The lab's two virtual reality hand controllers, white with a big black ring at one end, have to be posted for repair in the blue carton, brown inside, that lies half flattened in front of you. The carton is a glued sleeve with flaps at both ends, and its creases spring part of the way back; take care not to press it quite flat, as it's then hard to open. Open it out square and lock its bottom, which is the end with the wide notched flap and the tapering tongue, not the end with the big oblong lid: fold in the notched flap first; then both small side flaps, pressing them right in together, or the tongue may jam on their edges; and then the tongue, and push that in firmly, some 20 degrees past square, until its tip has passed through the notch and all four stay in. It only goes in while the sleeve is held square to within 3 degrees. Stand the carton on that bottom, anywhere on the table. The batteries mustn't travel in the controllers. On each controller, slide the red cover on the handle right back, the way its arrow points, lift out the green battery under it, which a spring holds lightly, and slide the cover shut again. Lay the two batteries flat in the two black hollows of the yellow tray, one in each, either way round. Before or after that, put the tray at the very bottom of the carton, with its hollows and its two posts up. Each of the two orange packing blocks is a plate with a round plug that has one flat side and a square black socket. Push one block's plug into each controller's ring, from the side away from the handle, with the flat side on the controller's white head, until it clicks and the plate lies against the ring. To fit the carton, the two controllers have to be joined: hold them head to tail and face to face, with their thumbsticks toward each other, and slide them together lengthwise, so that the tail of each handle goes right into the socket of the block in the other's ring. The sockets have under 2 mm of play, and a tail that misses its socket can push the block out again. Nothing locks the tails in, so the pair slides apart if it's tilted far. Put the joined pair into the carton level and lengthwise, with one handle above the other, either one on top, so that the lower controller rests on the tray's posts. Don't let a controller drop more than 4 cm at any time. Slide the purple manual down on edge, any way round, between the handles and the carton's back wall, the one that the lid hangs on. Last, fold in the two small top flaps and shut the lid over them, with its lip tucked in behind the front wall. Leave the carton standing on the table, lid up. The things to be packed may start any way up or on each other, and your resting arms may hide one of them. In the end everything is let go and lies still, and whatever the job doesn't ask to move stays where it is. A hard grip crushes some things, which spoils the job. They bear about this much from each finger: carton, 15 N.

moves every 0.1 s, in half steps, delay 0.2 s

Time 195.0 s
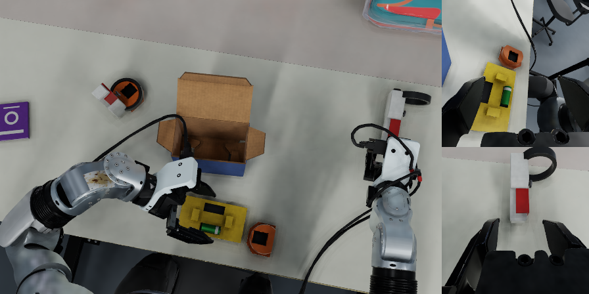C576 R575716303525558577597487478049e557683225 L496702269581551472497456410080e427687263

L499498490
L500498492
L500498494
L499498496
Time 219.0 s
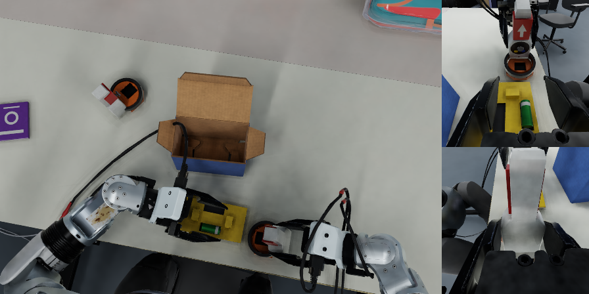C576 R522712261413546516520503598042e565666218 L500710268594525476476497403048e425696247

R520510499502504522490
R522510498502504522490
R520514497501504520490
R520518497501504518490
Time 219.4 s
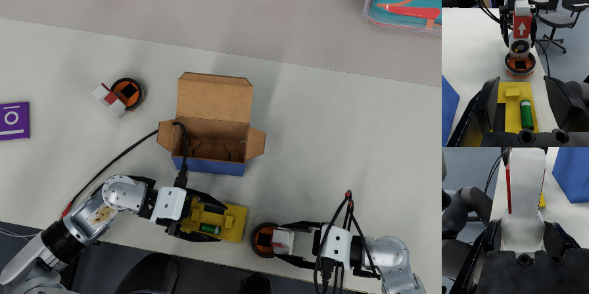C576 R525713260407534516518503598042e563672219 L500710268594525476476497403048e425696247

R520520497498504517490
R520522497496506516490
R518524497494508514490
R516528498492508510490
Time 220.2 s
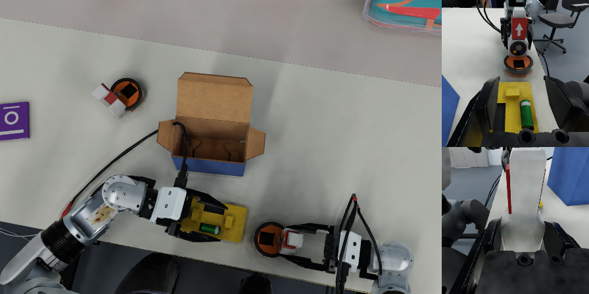C576 R527716260403517519519501598042e558681223 L500710268594525476476497403048e425696247

R504510493492502500490
R504510493494502500490
R504510493493502498490
R505510495493502498490
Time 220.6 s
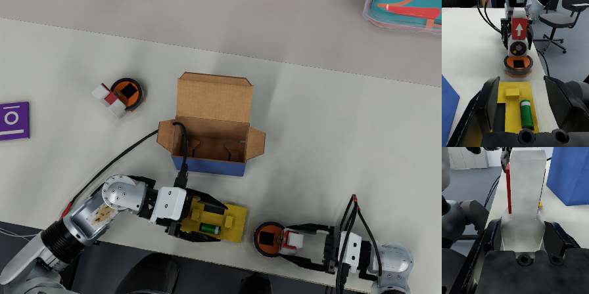C576 R527716260403516520520502598042e558681224 L500710268594525476476497403048e425696247

R505510495493502498490
R505510495493502498490 L529498494499498490500
R505510495493502498490 L558494486499496482500
R505510495493502498490 L562494483499496482500
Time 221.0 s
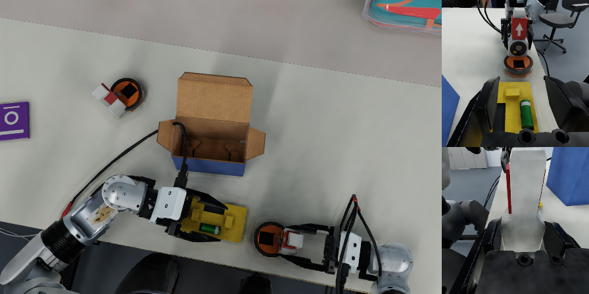C576 R527716260403516520520501598042e558681224 L501709268594525476476497403048e426697246

R505510495493502498490 L563496481499496482500
R505510495493502498490 L571494478498496478500
R505510495493502498490 L565494480499498480500
R505510495493502498490 L563498481500500484495
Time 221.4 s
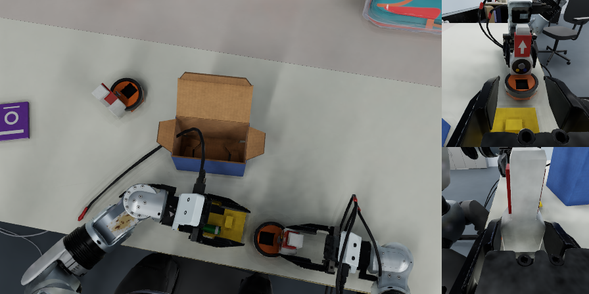C576 R527716260403516520520501598042e558681224 L514708265597511480480499402048e434701245

R505510495493502498490 L566498478500500485495
R505510495493502498490 L563498479499500490492
R505510495493502498490 L551502482499502496494
R504510493493502498490 L529502486500502500490
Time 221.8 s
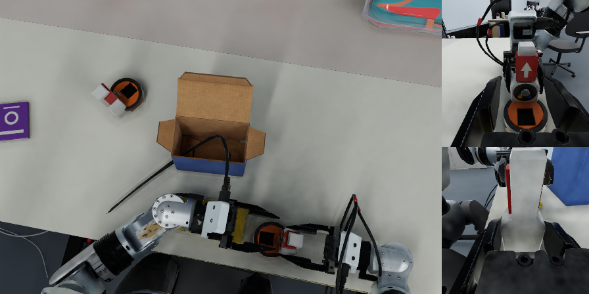C576 R527716260403516520520501598042e558681224 L524707263598502482482500402042e442704244

R505510495493502498490 L515500488500502500490
R505510495493502498490 L506500492500502500490
R504510493493500498490 L505498495500500500490
R504510493493500498490 L505498496500498500490
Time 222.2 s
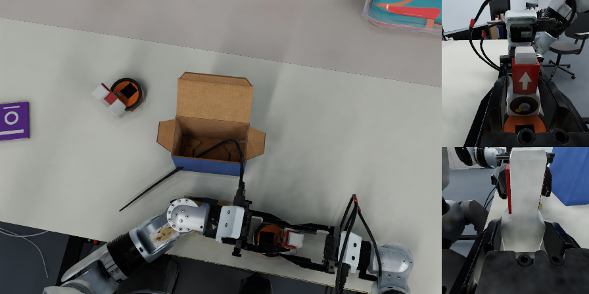C576 R527716260403516520521501598042e558681224 L528707262598502480480500402030e446705245

R504510493493500498490 L506498498500498500493
R502510491494500500490 L504498499499500498495
R502510491492500500490 L503498497499500498495
R502510491492500500490 L503472497499500498505
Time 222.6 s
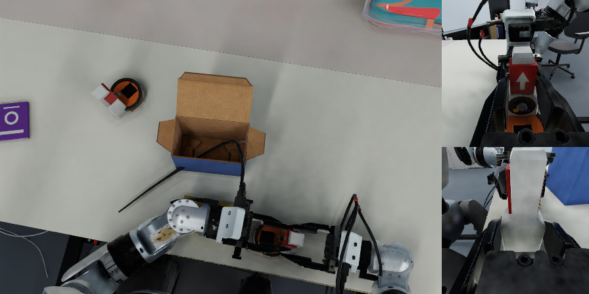C576 R527716261403516520521501598042e558681224 L528707261598502480480500402026e446705245

R502510491492500500490 L503444497
R502510493 L503432495
R502508493 L503430495502502493500
R502508493 L501452496500500494500
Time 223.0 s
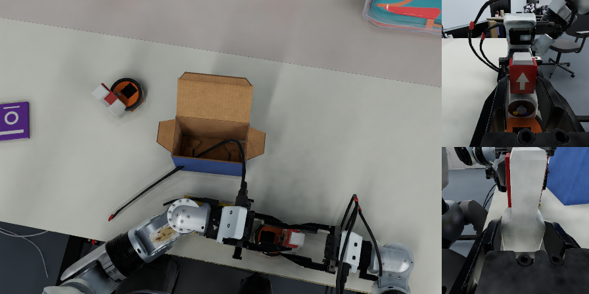C576 R527716261403516521521501598042e558681224 L528704261598505481481499402026e446705245

R502508493 L501470496500502494500
R502508493 L501480496500502494500
R502508493 L501484496500502494500
R502508493 L501484498500502494514
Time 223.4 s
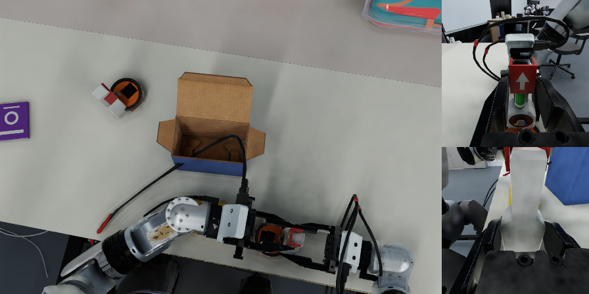C576 R527716261403516521521501598042e558681224 L529699261598504481481500402026e446704247

R502508493 L501484498500502494513
R502508493 L501490496501502496508
R502508493 L500498494
R502508493 L499500496
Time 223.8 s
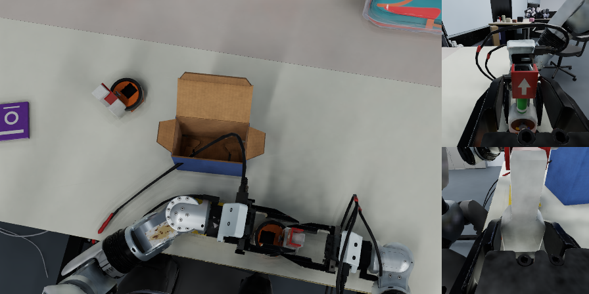C576 R527716261403516521521501598042e558681224 L529697262598502482482501402038e446704247

R502508493 L499504496
R502508493 L478512502
R502508493 L462520504
R502508493 L457516510
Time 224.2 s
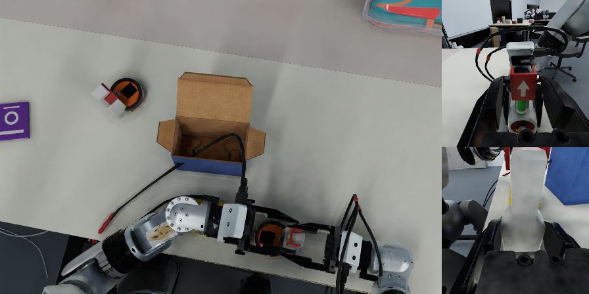C576 R527716261403516521521501598042e558681224 L528697261598501481481501402038e445704246

R502508493 L469518509
R502508493 L479522508
R502508493 L486526508
R502508493 L488524508
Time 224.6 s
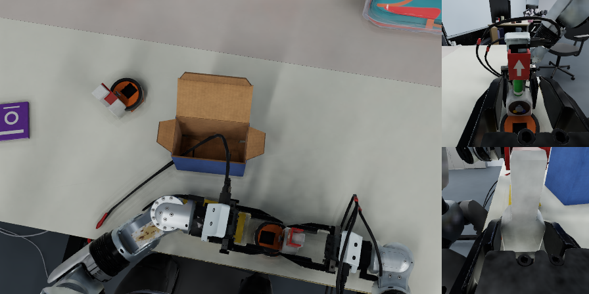C576 R527716261403516521521501598042e558681224 L522700262598501481481501402038e441704244

R502508493 L489524507
R502508493 L489524507
R502508493 L489524507
R502508493 L489522505
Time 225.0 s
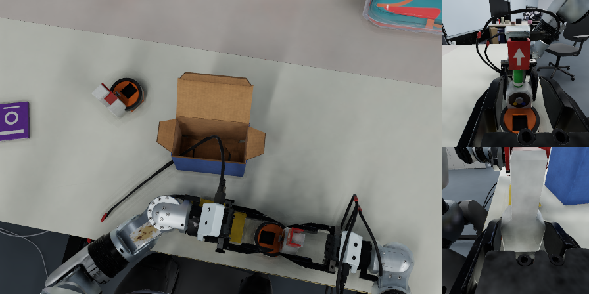C576 R527716261403516521521501598042e558681224 L521702262598500481481501402038e440704243

R502508493 L491518505
R502508493 L495514504
R502508493 L497512505
R502508493 L497510503
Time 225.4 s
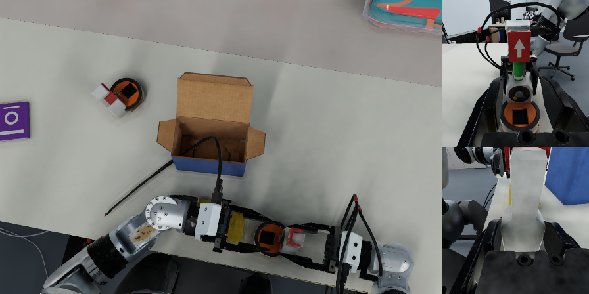C576 R527716261403516521521501598042e558681224 L520704263598499481481501402038e440704243

R502508493 L497510503
R502508493 L497508503
R502508493 L497508503
R502508493 L497508503
R502508493 L499506502
R502508493
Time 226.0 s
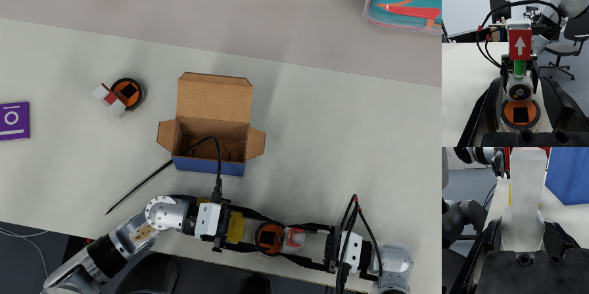C576 R527716261403516521521501598042e558681224 L520705263598500481481501402038e439704243

R502508493
R502508493
R502508493
R502508493 L514502498498500501494
R502508493 L526506497498500501494
R502508493 L532508495499500502493
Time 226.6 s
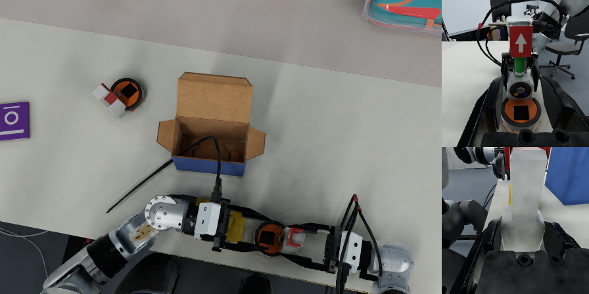C576 R527716261403516521521501598042e558681224 L520706263598501481481500402036e440704243

R502508493 L528506494
R502508493 L524504496
R502508493 L521500494
R502508493 L519498495
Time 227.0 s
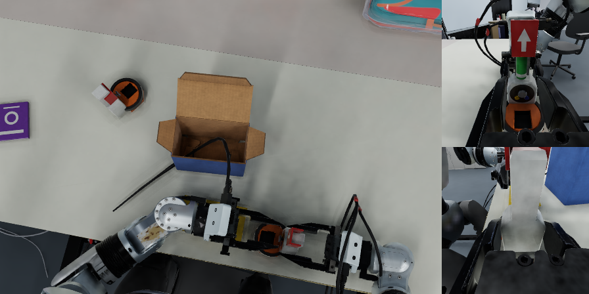C576 R527716261403516521521501598042e558681224 L524707263598502482482500402030e442704243

R502508493 L519498495
R502508493 L521498494
R502508493 L519498495
R502508493 L512498497
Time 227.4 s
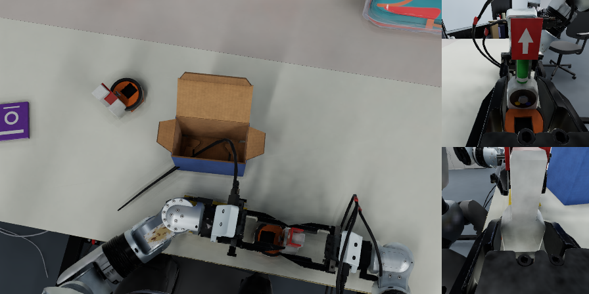C576 R527716261403516521521501598042e558681224 L527708262598502482482499402030e445705244

R502508493 L507498496
R502508493 L505496496501500498494
R502508493 L505496496501500498494
R502508493 L505494496499502498488
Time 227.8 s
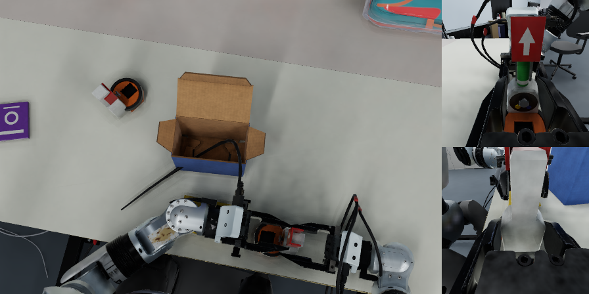C576 R527716261403516521521501598042e558681224 L528708262598502482482499402027e446705244

R502508493 L503496497499502498488
R502508493 L502498499500500500489
R502508493 L502498499500500500492
R502508493 L500498500500500500494
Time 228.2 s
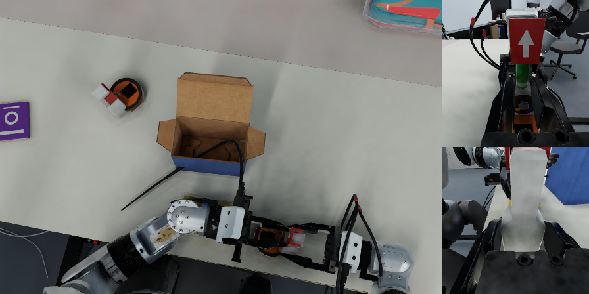C576 R527716261403516521521501598042e558681224 L528708262598502482482500402014e446705244

R502508493 L500498500500500500495
R502508493 L500498500500500500495
R502508493 L500498500500500500504
R502508493
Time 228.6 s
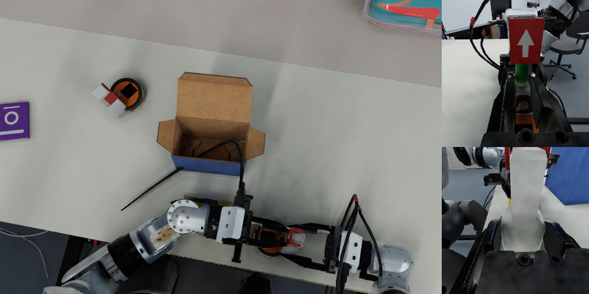C576 R527716261403516521521501598042e558681224 L528708262598502482482500402013e446705244

R502508493
R502508493
R502508493
R502508493
R502508493
R502508493
R502508493 L480496501
R502508493 L457492503
R502508493 L444456486493504506500
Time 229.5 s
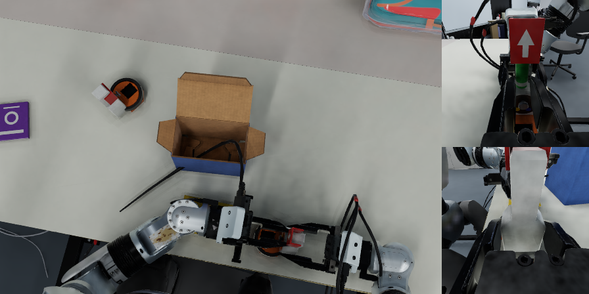C576 R527716261403516521521501598042e558681224 L528708262598503482482500402013e445705244

R502508493 L445426467487506514500
R502508493 L450420460487510527500
R502508493 L449438466487512537500
R502508493 L452464482491510544500
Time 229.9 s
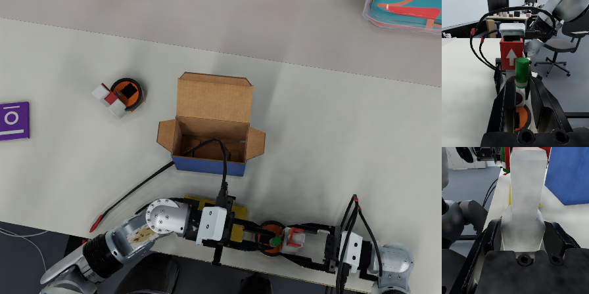C576 R527716261403516521521501598042e558681224 L520699259597507479479496402013e438703246

R502508493 L454484490492508546500
R502508493 L457504502496504547500
R502508493 L458514507499502548500
R502508493 L463522516503500547500
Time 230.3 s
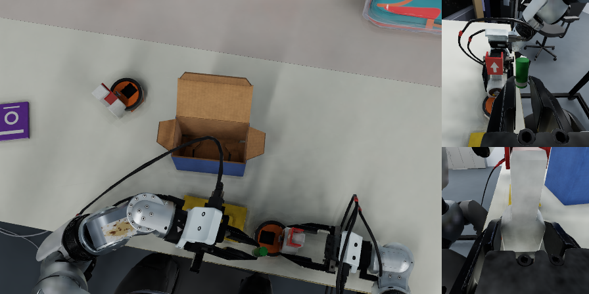C576 R527716261403516521521501598042e558681224 L512691255591529471473489404013e438698257

R502508493 L464528520503500549500e510448558
R502508493 L466534526505498546500e488436555
R502508493 L468536526505498546500
R502508493 L474538526506498544500
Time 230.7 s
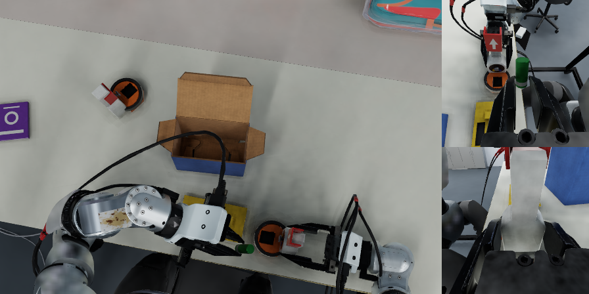C576 R527716261403516521521501598042e558681224 L505694258577557472474488404013e442688269

R502508493 L475540530508498543500
R502508493 L475548536510496543500
R502508493 L476550540511494540500
R502508493 L480554547515492539500
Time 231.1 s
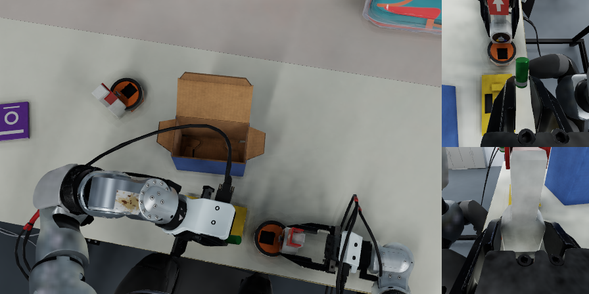C576 R527716261403516521521501598042e558681224 L500701262559577476474490404013e442678276

R502508493 L483554552518490536500
R502508493 L487540545513492525500
R502508493 L492534538511492518500e503470510
R502508493 L496526536510492512500
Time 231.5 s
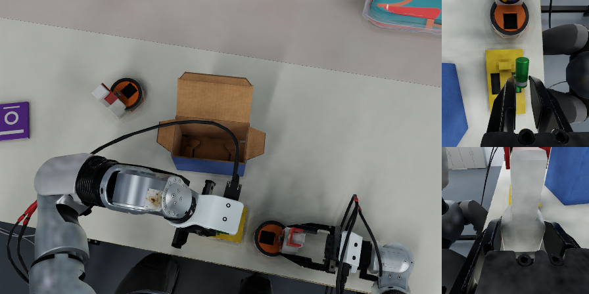C576 R527716261403516521521501598042e558681224 L497709267542589483476492403013e444673279

R502508493 L498524532507492511500
R502508493 L499520527505494509500
R502508493 L501514533508492506500
R502508493 L502510531507492504500e504474505
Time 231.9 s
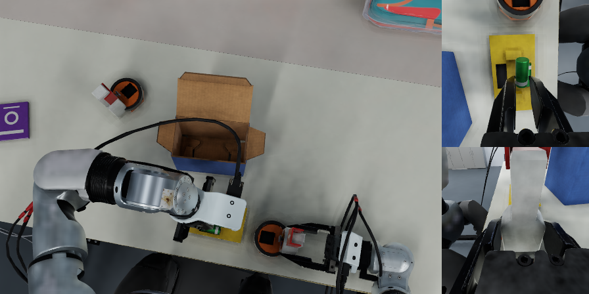C576 R527716261403516521521501598042e558681224 L495714270533593487477494403013e445669280

R502508493 L504508528507492504500e504472505
R502508493 L503508524503494503500
R502508493 L501512520503494503500
R502508493 L504504522504494501500
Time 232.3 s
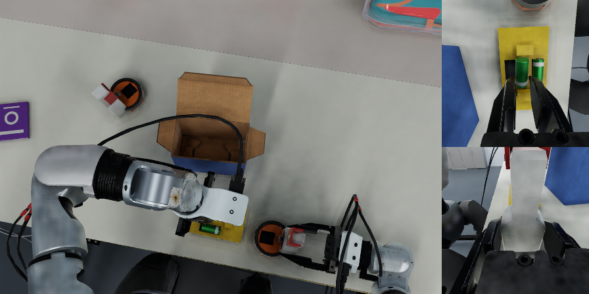C576 R527716261403516521521501598042e558681224 L495717273529595491477497403013e446666281

R502508493 L504498524506492498500
R502508493 L506494521506492498500
R502508493 L506492521505494496500
R502508493 L505492519503494497500e499488502
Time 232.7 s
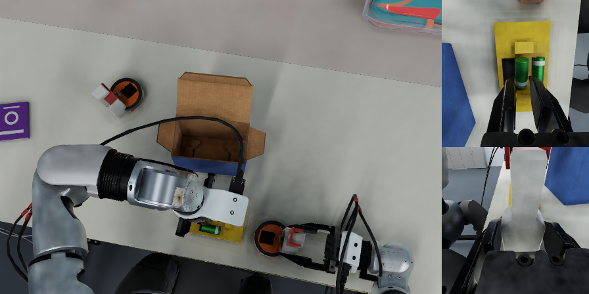C576 R527716261403516521521501598042e558681224 L494719273526596490477496403013e446666281

R502508493 L507492519503494497500
R502508493 L504494513501494498500
R502508493 L502498506
R502508493 L502496501
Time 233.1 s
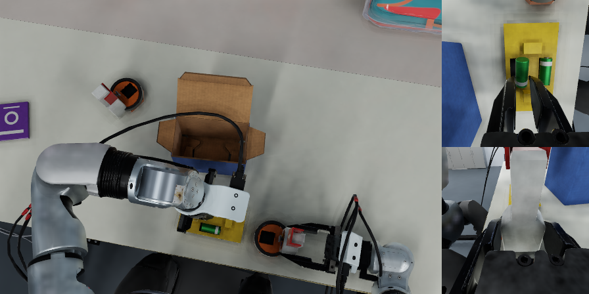C576 R527716261403516521521501598042e558681224 L495718275527596493479498402013e446664281

R502508493
R502508493
R502508493
R502508493
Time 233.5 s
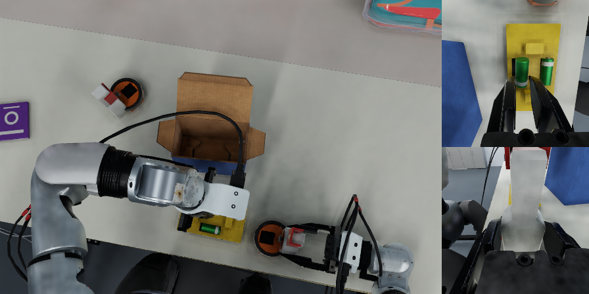C576 R527716261403516521521501598042e558681224 L495718275528596492480498402013e447664281

R502508493 L498504507501500504500
R502508493 L497508511504500507500
R502508493 L496512509504502507500
R502508493 L498514507
R502508493 L499510504
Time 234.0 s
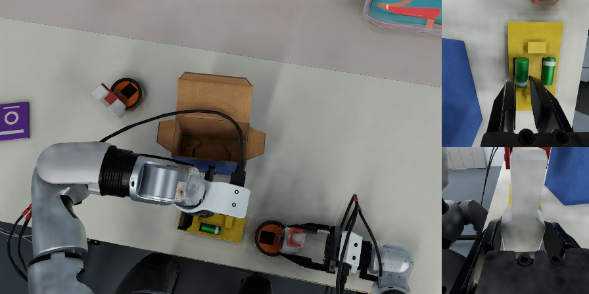C576 R527716261403516521521501598042e558681224 L495719276526596493480498402013e447664281

R502508493 L501506502e502492501
R502508493 Le502490501
R502508493
R502508493 L494502500499500504500
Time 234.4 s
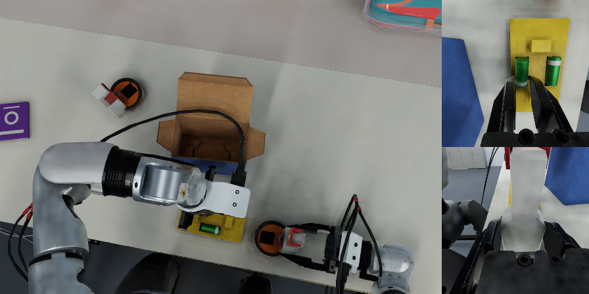C576 R527716261403516521521501598042e558681224 L495720276525597494480499402013e448664281

R502508493 L488502503503500510500
R502508493 L490502503504500515500
R502508493 L494502500503500518500
R502508493 L496502499503500520500
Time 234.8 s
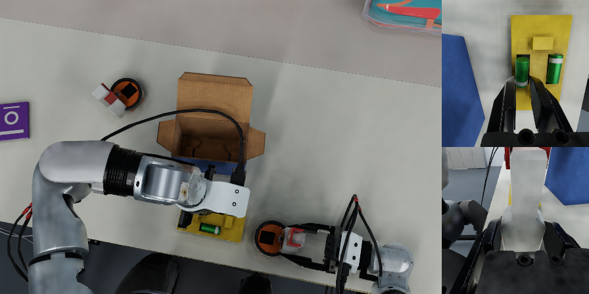C576 R527716261403516521521501598042e558681224 L494720277521598495480499402013e449662282

R502508493 L496504501504498522500e542474503
R502508493 L496504501502500516500e530474502
R502508493 L493504498500498508500
R502508493 L495506495499500502514
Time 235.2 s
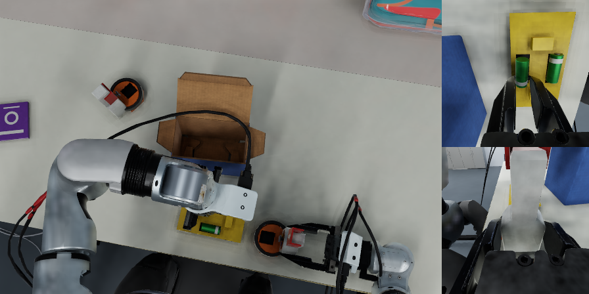C576 R527716261403516521521501598042e558681224 L494719277511599497479500402013e455661282

R502508493 L497502497501500502510
R502508493 L498502499501500502505
R502508493
R502508493
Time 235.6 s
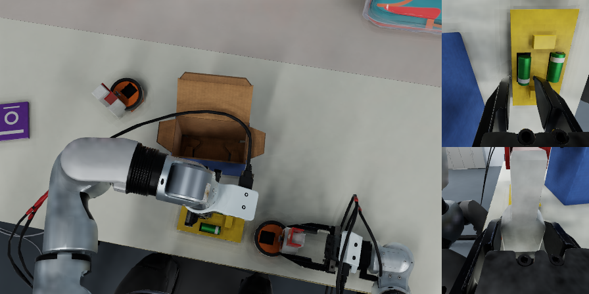C576 R527716261403516521521501598042e558681224 L494720277510599498480500402023e456659282

R502508493
R502508493 L500490500
R502508493 L498476501
R502508493 L485456504
R502508493 L473442507e468438496
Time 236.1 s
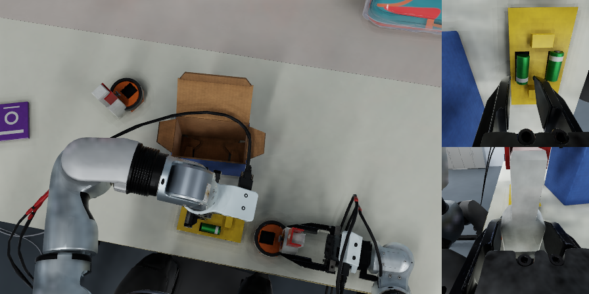C576 R527716261403516521521501598042e558681224 L493719277509600497480499402023e455658282

R502508493 L480458501e476448496
R502508493 L492484494
R502508493 L497502490
R502508493
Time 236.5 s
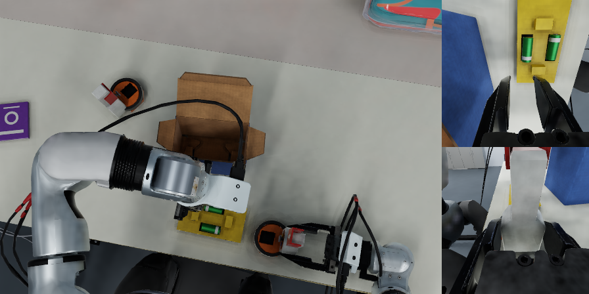C576 R527716261403516521521501598042e558681224 L490711279510600499480501402023e452651282

R502508493
R502508493
R502508493
R502508493
R502508493 L506490486494498485500
R502508493 L515480471488498470500
R502508493 L523476463485498461500
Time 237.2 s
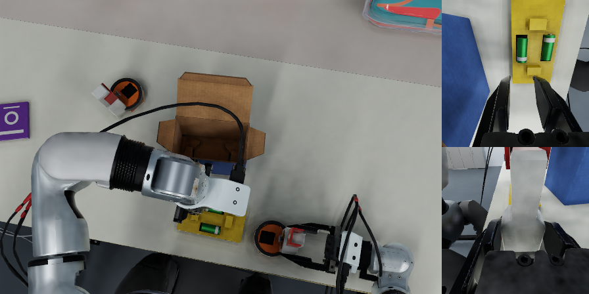C576 R527716261403516521521501598042e558681224 L490711277511599497480499402023e450651282

R502508493 L529476461484500459500
R502508493 L532476464484500457506
R502508493 L532476466486498456506
R502508493 L533478470488498456506
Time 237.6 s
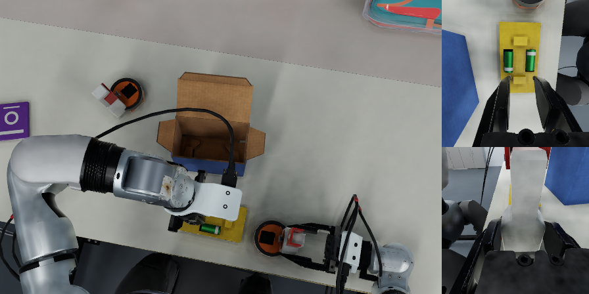C576 R527716261403516521521501598042e558681224 L493708271534593488482493402025e441653280

R502508493 L533478476490498455500
R502508493 L534478480492498455505
R502508493 L534478480494500454500
R502508493 L535478482495498454505
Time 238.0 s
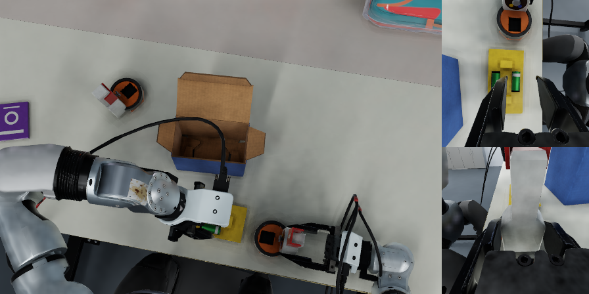C576 R527716261403516521521501598042e558681224 L497706266554582481483489402031e433657278

R502508493 L534478487495498454500
R502508493 L534478489497498453505
R502508493 L535480490498498455500
R502508493 L535482490500498454500
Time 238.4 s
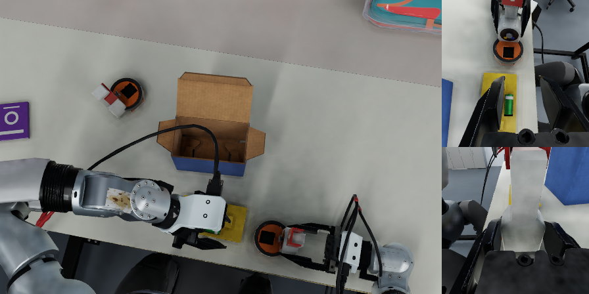C576 R527716261403516521521501598042e558681224 L502703263574564479483487402037e427663274

R502508493 L533484493500498454500
R502508493 L534488497502496454500
R502508493 L535490499504496453500
R502508493 L534494501504498455500
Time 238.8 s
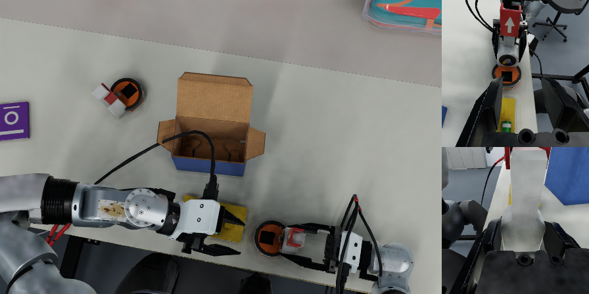C576 R527716261403516521521501598042e558681224 L508701261588542479482489402039e425671270

R502508493 L530498502506500461500
R502508493 L519498503505500472500
R502508493 L515502502504500478500
R502508493 L513504503502500483500
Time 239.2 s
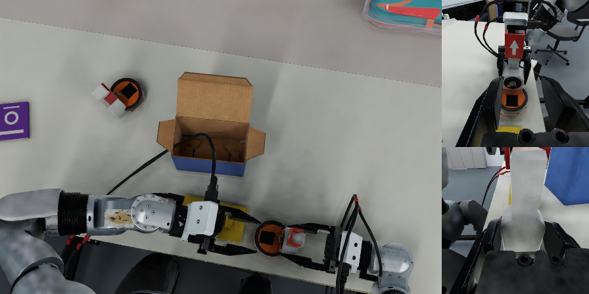C576 R527716261403516521521501598042e558681224 L515700262597516482482495402039e427682266

R502508493 L513506503502500483500
R502508493 L511506503502500485500
R502508493 L511504503502500483500
R502508493 L509502502503500487500
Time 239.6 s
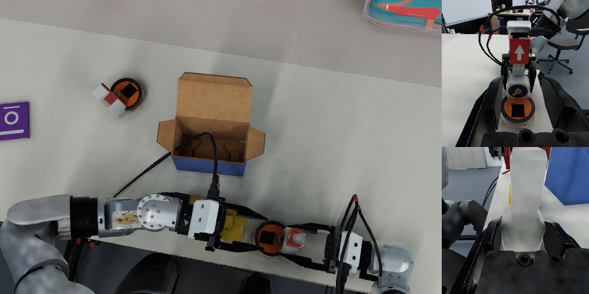C576 R527716261403516521521501598042e558681224 L517701263598508482482498402039e429686265

R502508493 L504502499502500491500
R502508493 L501500496
R502508493 L500500492
R502508493 L500500492
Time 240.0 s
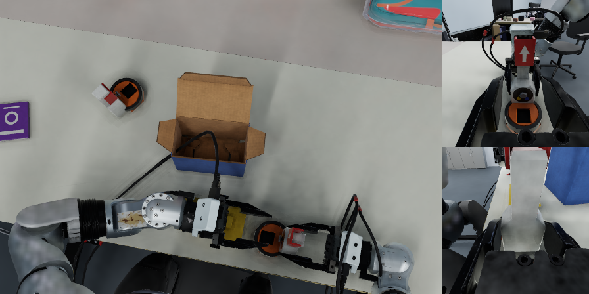C576 R527716261403516521521501598042e558681224 L519702264598502483483500401039e431689264

R502508493 L500500492
R502508493 L500498494
R502508493 L501498496
R502508493 L501498496
